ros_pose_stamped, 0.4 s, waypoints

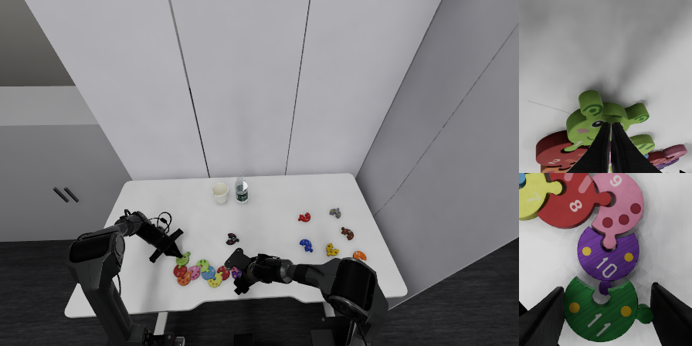R 207 12 39, 23 29 -93, 77 -64 0, 60. L 303 268 27, -19 -51 -84, 67 -69 27, 0. Camera -81 -15 880, 69 -4 -72, -5 -100 1
right_pose: {position: {x: 0.2071, y: 0.0122, z: 0.0393}, orientation: {x: -0.889, y: -0.417, z: -0.169, w: 0.082}}
right_gripper: {position: 0.0598}
left_pose: {position: {x: 0.3031, y: 0.2681, z: 0.0265}, orientation: {x: 0.900, y: 0.330, z: -0.184, w: 0.216}}
left_gripper: {position: 0.0000}

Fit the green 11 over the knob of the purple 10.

right_pose: {position: {x: 0.2092, y: 0.0109, z: 0.0344}, orientation: {x: -0.891, y: -0.415, z: -0.168, w: 0.081}}
right_gripper: {position: 0.0492}
left_pose: {position: {x: 0.3013, y: 0.2693, z: 0.0228}, orientation: {x: 0.902, y: 0.329, z: -0.183, w: 0.210}}
